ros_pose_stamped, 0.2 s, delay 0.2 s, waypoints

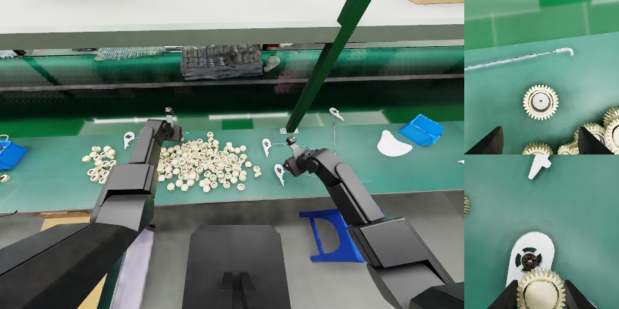R 489 -212 86, 36 23 -90, 52 -86 -1, 30. L 656 297 63, 43 -3 -90, -8 -100 0, 49. Base. Camera 218 24 645, 50 0 -87, 0 -100 0
right_pose: {position: {x: 0.4895, y: -0.2123, z: 0.0856}, orientation: {x: -0.940, y: -0.261, z: -0.209, w: 0.063}}
right_gripper: {position: 0.0302}
left_pose: {position: {x: 0.6559, y: 0.2967, z: 0.0628}, orientation: {x: 0.974, y: -0.038, z: 0.224, w: 0.008}}
left_gripper: {position: 0.0494}
base: {forward: 0.0000, left: 0.0000, turn_left: 0.000}

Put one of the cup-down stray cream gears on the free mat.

right_pose: {position: {x: 0.5184, y: -0.2653, z: 0.0888}, orientation: {x: -0.944, y: -0.248, z: -0.209, w: 0.052}}
right_gripper: {position: 0.0235}
left_pose: {position: {x: 0.6556, y: 0.2968, z: 0.0634}, orientation: {x: 0.972, y: -0.037, z: 0.230, w: 0.005}}
left_gripper: {position: 0.0498}
base: {forward: -0.0002, left: -0.0003, turn_left: 0.000}
